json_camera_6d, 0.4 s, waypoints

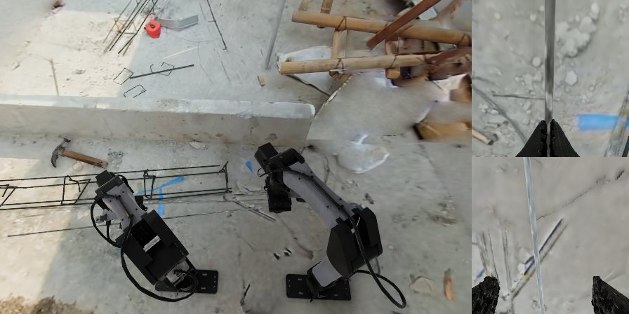R 134 148 901, 5 53 85, 5 84 -53, 66. L -326 215 926, -2 51 86, -12 -85 51, 5. Camera 968, -1 -54 -84
{"right": {"position": [0.134, 0.148, 0.901], "rotation": [0.997, -0.073, -0.019, 0.052, 0.844, -0.534], "gripper": 0.066}, "left": {"position": [-0.326, 0.215, 0.926], "rotation": [-0.993, 0.090, -0.077, -0.117, -0.854, 0.507], "gripper": 0.005}}

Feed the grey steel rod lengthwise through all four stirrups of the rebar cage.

{"right": {"position": [0.134, 0.148, 0.901], "rotation": [0.997, -0.074, -0.021, 0.052, 0.844, -0.533], "gripper": 0.066}, "left": {"position": [-0.265, 0.214, 0.921], "rotation": [-0.987, 0.140, -0.082, -0.162, -0.830, 0.534], "gripper": 0.000}}
